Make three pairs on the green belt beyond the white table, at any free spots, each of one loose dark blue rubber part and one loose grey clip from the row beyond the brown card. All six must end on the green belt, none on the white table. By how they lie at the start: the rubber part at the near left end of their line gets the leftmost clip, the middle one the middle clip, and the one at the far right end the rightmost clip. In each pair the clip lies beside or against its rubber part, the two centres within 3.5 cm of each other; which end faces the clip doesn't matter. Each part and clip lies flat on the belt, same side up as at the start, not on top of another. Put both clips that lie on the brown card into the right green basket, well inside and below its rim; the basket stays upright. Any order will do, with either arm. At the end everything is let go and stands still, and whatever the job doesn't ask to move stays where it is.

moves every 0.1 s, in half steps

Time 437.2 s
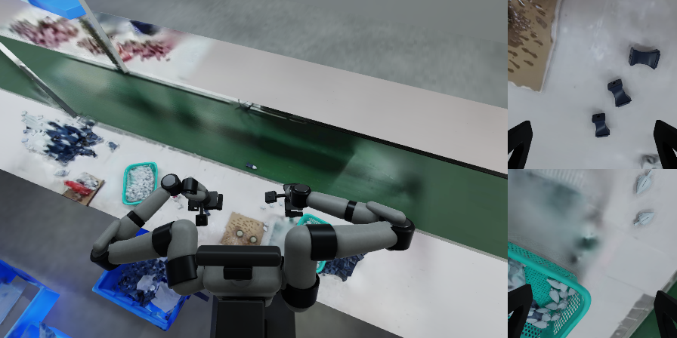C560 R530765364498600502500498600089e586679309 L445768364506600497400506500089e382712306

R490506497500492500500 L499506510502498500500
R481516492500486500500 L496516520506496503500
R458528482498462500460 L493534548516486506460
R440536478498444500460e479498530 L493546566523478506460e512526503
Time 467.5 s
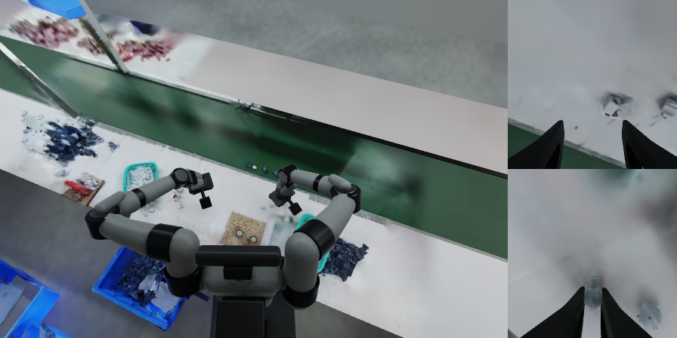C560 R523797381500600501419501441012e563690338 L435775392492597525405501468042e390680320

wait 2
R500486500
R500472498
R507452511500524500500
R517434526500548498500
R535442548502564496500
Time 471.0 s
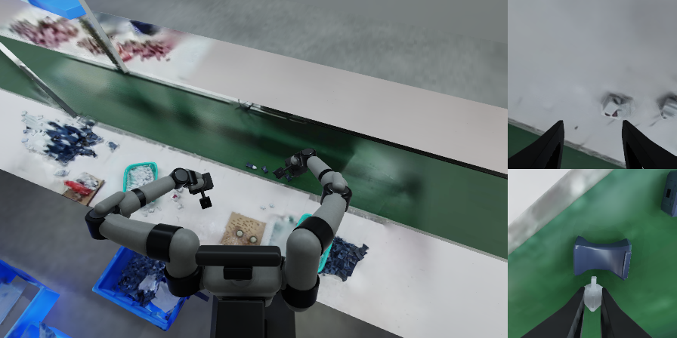C560 R542796417501600500452501588011e557698343 L435775392492597525405501468042e390680320

R496508504
R496506502
R496504502502500502514
R496502502
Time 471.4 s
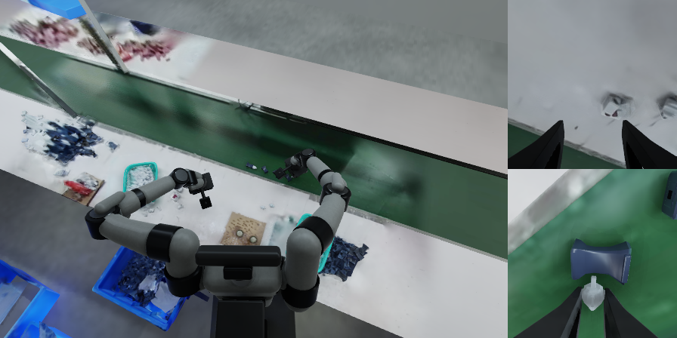C560 R541797417501600500452501588020e557698343 L435775392492597525405501468042e390680320

R496502502502500500509
R498504502
R498502504
hold
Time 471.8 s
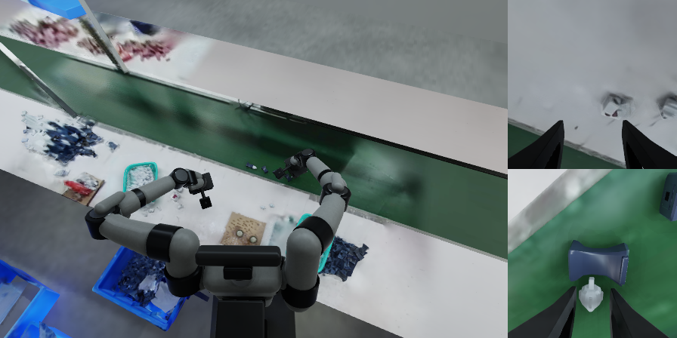C560 R541797417500600500452500587024e557698343 L435775392492597525405501468042e390680320

hold
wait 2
R504486502
R508472505
R501442492500510500500
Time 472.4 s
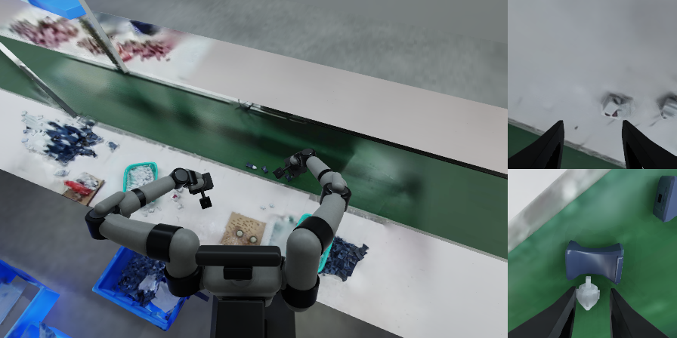C560 R540795417500600501452499588024e558697342 L435775392492597525405501468042e390680320

R496414479500522500500
R480422456500538500511
R470442435500552498511
R456470419498556500507
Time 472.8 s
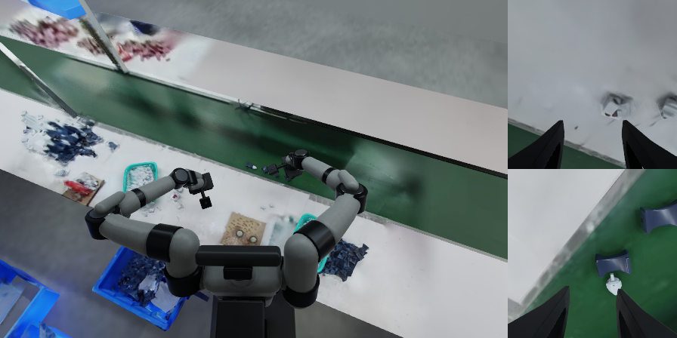C560 R533782407500600500480500598034e565686337 L435775392492597525405501468042e390680320

R454484417500558500500
R456492419500558500500
R452494419500558500500
R448502416498554500500
